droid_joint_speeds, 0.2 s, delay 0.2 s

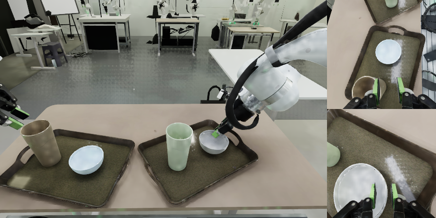R joints 62 -8 -56 -142 42 138 -83, 472 -254 53, 6 56 -83, 87 -43 -23, 31. L joints -24 -69 31 -158 -2 111 77, 298 362 246, 21 -52 -83, -98 -15 -15, 35. Camera -107 -29 545, 84 -1 -54, -1 -100 0

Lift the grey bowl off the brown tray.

[0.01, 0.02, -0.02, 0.00, 0.06, -0.02, -0.05, 1.00, -0.46, 0.04, -0.54, 0.09, -0.18, -0.09, -0.07, 0.60]
